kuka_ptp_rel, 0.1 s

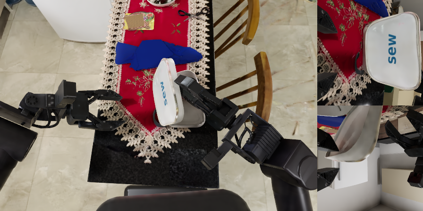R joints 15 -19 -2 -129 56 -36 22, 400 -37 166, 66 76 0, 1 -1 100, 32. L joints 6 51 0 -128 21 31 -62, 362 141 50, 15 -81 -57, -98 -18 -2, 75. Camera 150 0 700, 33 4 -94, 1 -100 -3

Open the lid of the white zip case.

R: PTP_REL {A1 -0.05, A2 1.07, A3 1.48, A4 -0.86, A5 1.34, A6 0.71, A7 0.80}
R: GRIP(30.7)
L: PTP_REL {A1 1.93, A2 0.56, A3 2.77, A4 0.75, A5 0.62, A6 -1.55, A7 -1.47}
L: GRIP(73.8)
